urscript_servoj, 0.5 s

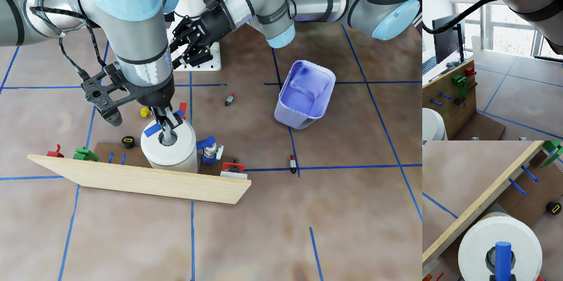R joints 51 -23 85 -120 121 -257, 595 -55 368, 1 -1 -100, -81 -58 0, 17. L joints -29 -123 -110 -143 -98 -19, 408 -40 373, 31 -82 -47, -93 -36 0, 46. Camera 849 21 817, -42 6 -91, 5 100 4
servoj([0.8885, -0.4050, 1.4870, -2.0980, 2.1167, -4.4832]) # right
rq_move(207) # right
servoj([-0.5106, -2.1471, -1.9169, -2.4945, -1.7138, -0.3272]) # left
rq_move(123) # left

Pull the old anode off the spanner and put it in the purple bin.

servoj([0.8925, -0.4149, 1.4989, -2.0831, 2.1266, -5.5945]) # right
rq_move(254) # right
